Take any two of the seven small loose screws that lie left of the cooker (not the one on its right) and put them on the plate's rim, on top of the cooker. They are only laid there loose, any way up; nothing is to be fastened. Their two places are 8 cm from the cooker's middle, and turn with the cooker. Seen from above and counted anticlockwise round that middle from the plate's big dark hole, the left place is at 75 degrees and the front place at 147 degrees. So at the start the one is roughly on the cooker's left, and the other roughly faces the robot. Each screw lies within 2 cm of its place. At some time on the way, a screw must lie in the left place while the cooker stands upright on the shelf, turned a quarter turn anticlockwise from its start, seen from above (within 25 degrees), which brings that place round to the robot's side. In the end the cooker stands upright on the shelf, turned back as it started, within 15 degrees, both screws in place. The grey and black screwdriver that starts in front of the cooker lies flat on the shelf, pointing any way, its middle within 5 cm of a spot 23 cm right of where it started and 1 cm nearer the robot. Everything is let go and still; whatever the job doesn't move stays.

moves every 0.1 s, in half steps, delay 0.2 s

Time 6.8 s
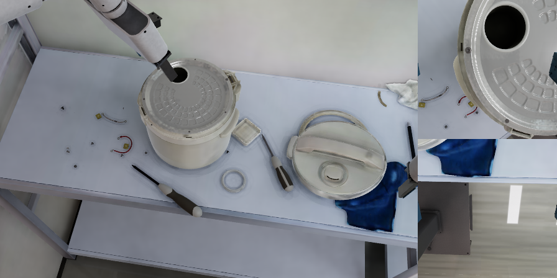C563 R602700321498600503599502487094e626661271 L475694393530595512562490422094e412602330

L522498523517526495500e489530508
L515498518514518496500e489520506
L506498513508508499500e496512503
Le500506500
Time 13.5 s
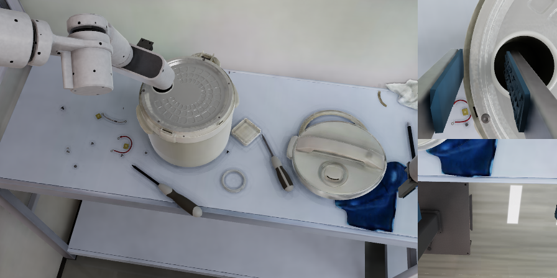C563 R602700321498600503599502487094e626661271 L469704388514592537593501462029e411590327

L495498481500472500490e504504501
L495498481500470500490
L497498478502470500490
L499498478502472502490
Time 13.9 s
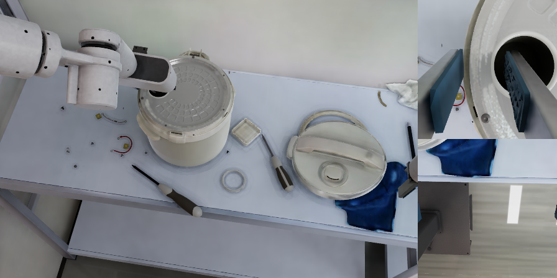C563 R602700321498600503599502487094e626661271 L467704383505592539599501485029e415588326

L499498480500472502490e501522508
L499498482500472500490e492530515
L499500482500474500490
L501500482500476500490
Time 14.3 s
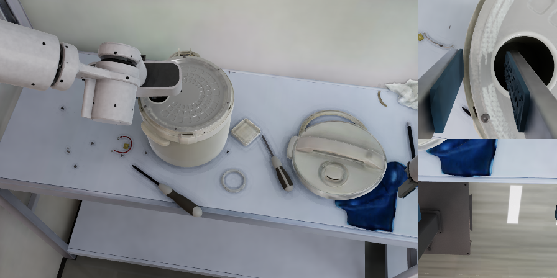C563 R602700321498600503599502487094e626661271 L467704378496592540600502507029e419590324

L501500484500478500490e505522505
L504498485500480500490e499530508
L502500488500480500490
L502500488502482500490
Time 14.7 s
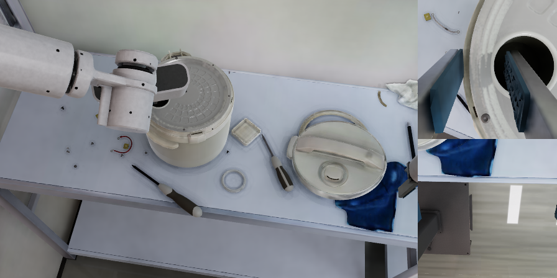C563 R602700321498600503599502487094e626661271 L467704374489592538597501524029e422593325

L504498489502484500490
L505498491500486500490e503524504
L503500491500488500490e497528509
L503504491500488500490
